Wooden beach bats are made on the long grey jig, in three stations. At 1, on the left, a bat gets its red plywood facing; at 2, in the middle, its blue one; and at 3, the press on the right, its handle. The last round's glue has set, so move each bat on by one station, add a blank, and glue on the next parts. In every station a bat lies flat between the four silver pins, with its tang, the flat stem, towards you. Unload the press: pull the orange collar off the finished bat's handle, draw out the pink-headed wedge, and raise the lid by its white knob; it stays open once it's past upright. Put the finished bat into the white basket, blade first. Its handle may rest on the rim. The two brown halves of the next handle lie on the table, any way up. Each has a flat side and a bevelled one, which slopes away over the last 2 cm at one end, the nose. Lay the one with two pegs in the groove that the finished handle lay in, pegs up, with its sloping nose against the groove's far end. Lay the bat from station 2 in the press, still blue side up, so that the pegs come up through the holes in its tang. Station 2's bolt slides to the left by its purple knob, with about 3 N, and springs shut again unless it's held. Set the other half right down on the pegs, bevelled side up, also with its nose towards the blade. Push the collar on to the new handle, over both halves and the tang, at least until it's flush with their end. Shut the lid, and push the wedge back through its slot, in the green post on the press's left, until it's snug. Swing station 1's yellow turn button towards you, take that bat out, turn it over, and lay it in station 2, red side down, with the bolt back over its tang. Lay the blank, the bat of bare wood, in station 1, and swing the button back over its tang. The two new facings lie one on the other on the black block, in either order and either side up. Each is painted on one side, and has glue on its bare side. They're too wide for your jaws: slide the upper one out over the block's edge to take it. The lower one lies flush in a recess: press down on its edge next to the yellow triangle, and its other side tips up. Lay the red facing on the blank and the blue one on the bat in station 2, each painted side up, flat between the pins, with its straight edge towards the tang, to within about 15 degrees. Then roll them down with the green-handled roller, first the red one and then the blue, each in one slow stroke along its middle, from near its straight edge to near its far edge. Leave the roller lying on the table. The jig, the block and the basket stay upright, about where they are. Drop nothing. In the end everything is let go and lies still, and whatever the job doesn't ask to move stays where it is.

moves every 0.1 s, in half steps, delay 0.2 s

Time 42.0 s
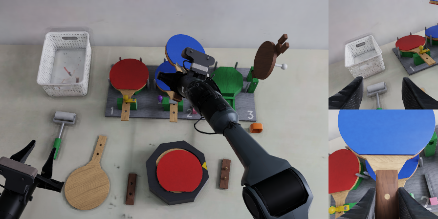C562 R507694376482576563591537481024 L426683324522525594591530471046

R415498488487510521490 L548480553513516519500
R413496488487510521490 L548482553513514519500
R413496488487508521490 L550484553515514519500
R415498486487508523490 L550486553515514519500
R415498486487508523490 L552488555515514519500
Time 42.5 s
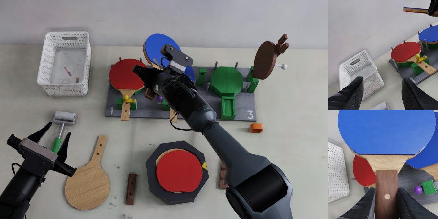C562 R489690375474575562583550474024 L435680334529522593582544463046

R415498484487510523490 L554490555515514517500
R421498485487510521490 L551488549515514517500
R445504488489506513490 L538490536511510511500
R455506487491504511490 L534494530511508511500
R461510487493504509490 L534496526511508509500
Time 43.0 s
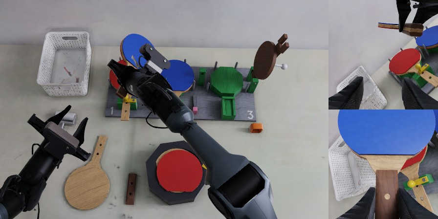C562 R471686372466572560571562467024 L444680345535520592572557460046

R465510490493504509490 L534496524511508509500
R467510490492504507490 L528494522509506507500
R473510492494502504490 L523494518506504506500
R480510493494502502490 L519494515506504504500
R482512493494502502490 L517496515506504504500
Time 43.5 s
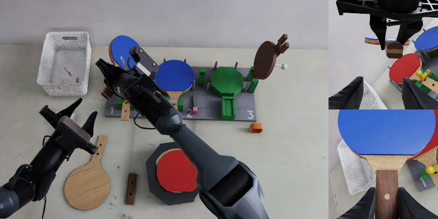C562 R463684371462570560565566463024 L450680349538518591565564459046

R484512493494502500490 L515494515506502502500
R486512495494502500490 L517494513506504504500
R486512495494500500490 L517494511504504504500
R492514497 L513496509
R496516496 L510496505
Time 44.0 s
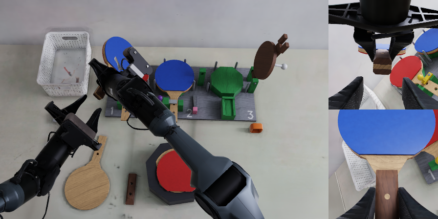C562 R459683370460570559562568461024 L452680352539518590562567460046

R500518496 L508498503
R500516496 L506498502
R500516496 L506498502
R500516496 L506498502
R500514498 L506498502
R500510498
hold
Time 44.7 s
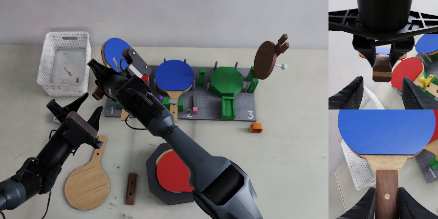C562 R458684369460571558562568460024 L453680353540517590562568460046

hold
hold
L505504512
L509504521
L512504525
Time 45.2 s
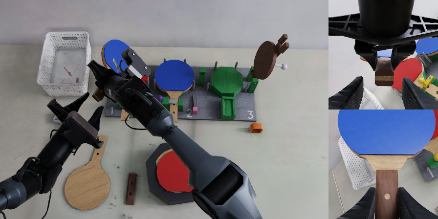C562 R458685369460571558562567460024 L453680353540517590562568460046

L507500518
L507500514
L507500514
L507500516
L507500516
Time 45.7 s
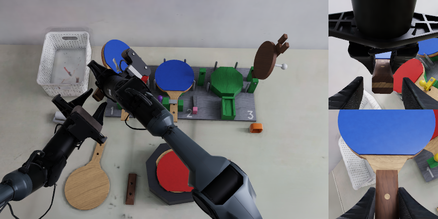C562 R458685369460571558562567460024 L455681356540518590561568459046

L507500516
L505498514
L503498508
L500496504
L500496502
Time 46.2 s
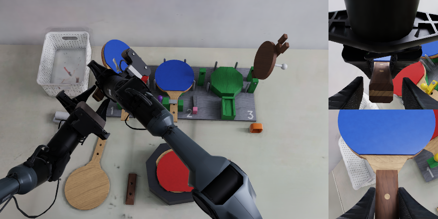C562 R458685369460571558562567460024 L457682360540518590561568459046

L500496502
L498496502
hold
L500498500500500500460
L498498500500500500460
L498498500500500500467
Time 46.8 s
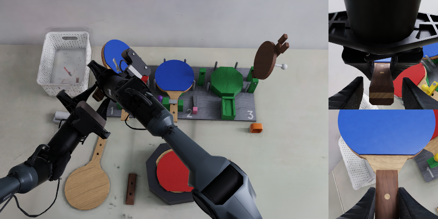C562 R458685369460571558562567460024 L457682360540517590561568459040

L500500500498500500477
L500500500498500500476
L500500500500500500476
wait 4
R500500500502500500522
R498500500502500500522
R498498500500500500519
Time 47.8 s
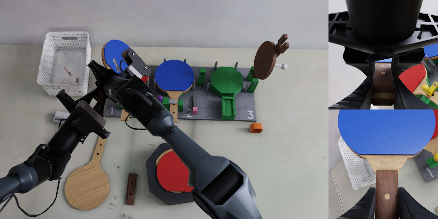C562 R458685369460571558562567460025 L457682360540517590561568460024

R502506500 L500494500
R504510500 L500492500
R502512500 L500492500
R502510500 L500492500
R525496490498500496500 L500494500
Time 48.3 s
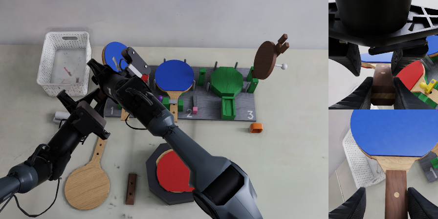C562 R458684369459570559562569461045 L457683360540519590561568458024

R549484481496498494500 L500496500
R571496477493496488500
R583504480491494485500
R571514485489494487500
R569532483487494485500 L475500518496492496490
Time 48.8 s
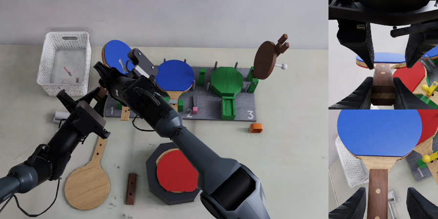C562 R465683366462574556566564461045 L457682360540517590561568459024

R569542479485492485500 L450498535491484493490
R575548475485492483500 L431496549487478491490
R555534482487494487500 L445496542489482493490
R557532480487494489500 L445496542489482491490
R561536476487492487500 L439496544489480491490
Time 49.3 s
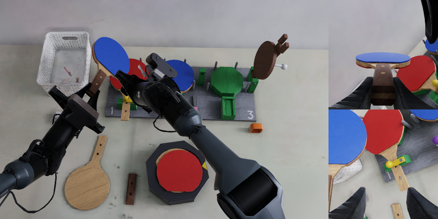C562 R479690363468582548575552460045 L450682364534519592566565462024

R572544471485492485500 L427496553489478489490
R555532480489494489500 L445496540491484491490
R557532478489494491500 L444496538491484491490
R560534474487494489500 L439496540491482491490
R572542469485492487500 L429494549489478489490
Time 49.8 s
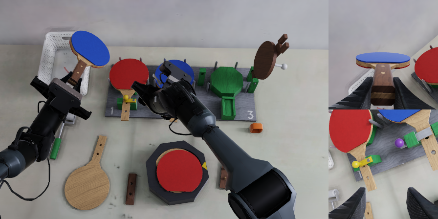C562 R490697359475588540583541461045 L438681372523523595575558468024

R553530478489496491500 L444496538491482491490
R554530474487494491500 L446498534491484491490
R560532470487494491500 L442500534491484491490
R572540465485492489500 L434500538491482489490
R556530472487496493500 L448500530493486490490
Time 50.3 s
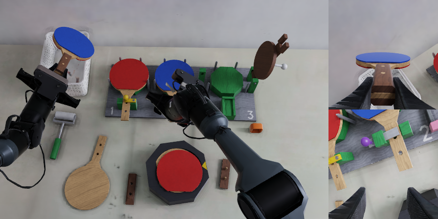C562 R502704354480593532588531464045 L427681379514527595581552474024

R554530472487496493500 L463508520496490494490
R560532466487494491500 L473516516496494496490
R571538459485492489500 L473522518496494496490
R554530468487494493500 L479512515498496496490
R554530468487494493500 L487516513
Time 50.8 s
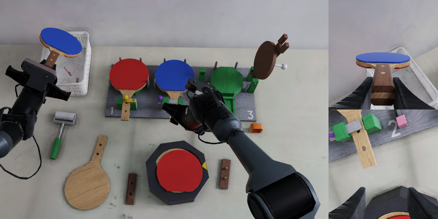C562 R514710348486596524592522467045 L418684384507531595585547478024

R558532464487494491500 L495522508
R569538457485494489500 L499532508
R552528466487496493500 L498526504
R554528466489494493500 L496536502
R560532462487492491500 L496542500500500500490
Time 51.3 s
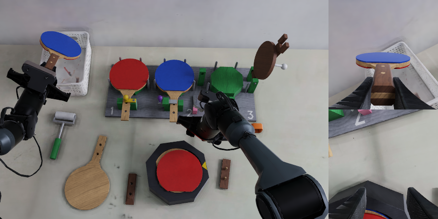C562 R525717342491599515595513471045 L417689386507531595586546479024

R569540455485492489500 L496550502
R552530466489494493500 L496538500
R546526469492494495500 L494530500
R542522469494494494500 L494522500
R542524469492494495500 L494522500
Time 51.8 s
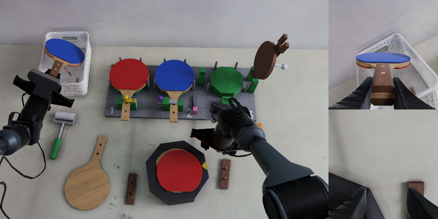C562 R536723335496600506597505475045 L417698386508531595586545478024

R538522471492496495500 L494522498500500500490
R533518478494496496500 L494520498
R529516480 L494516500
R523512482498498498500 L496512500
R515508489 L496512500
